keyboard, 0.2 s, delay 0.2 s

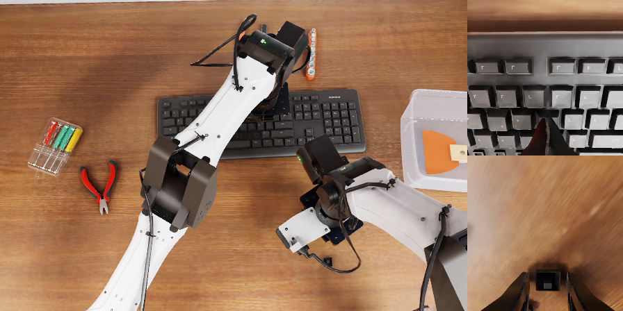R 177 881 203, 1 100 -1, -57 1 82, 27. L 58 863 422, -2 100 7, 100 1 5, 0. Camera 897, 1 93 36, 100 -1 0

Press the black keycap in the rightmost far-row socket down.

R> x15 L> d3 r21 w4 i2 l2
